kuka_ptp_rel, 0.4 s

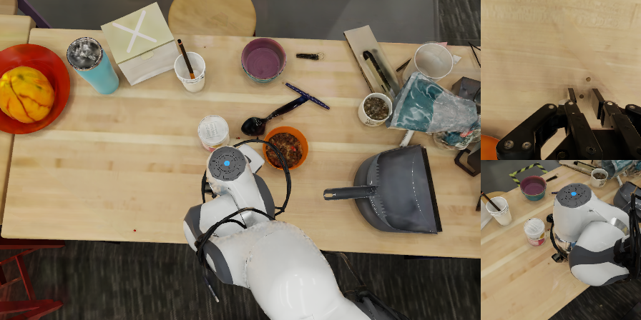R joints 9 16 10 -136 -6 153 24, 468 173 15, -1 0 -100, 0 100 0, 25. Camera 303 148 1130, 22 0 -98, -1 -100 0

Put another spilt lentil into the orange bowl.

PTP_REL {A1 -0.08, A2 -0.01, A3 0.06, A4 0.00, A5 -0.03, A6 -0.02, A7 0.02}
GRIP(24.1)
